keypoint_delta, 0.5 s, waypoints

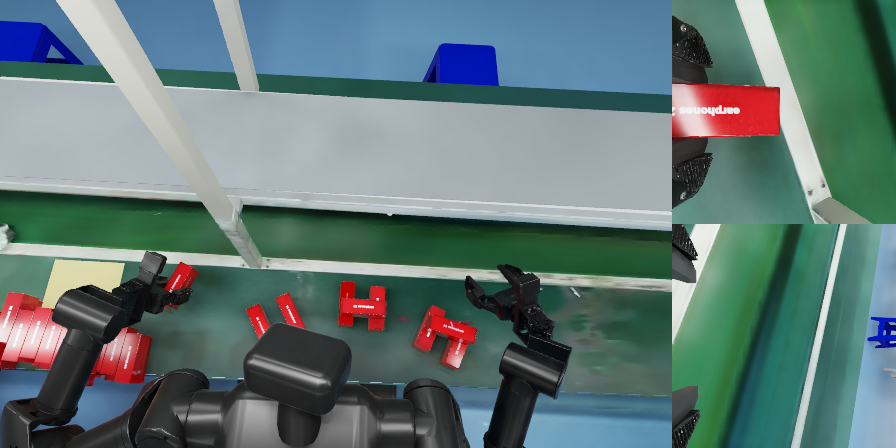R 409 1118 290, -27 56 78, 95 0 33, 82. L -433 1192 255, 16 91 39, 91 1 -40, 40. Camera 1277, 1 94 35, 100 -1 0

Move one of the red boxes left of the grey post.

L427535490473499519493500491
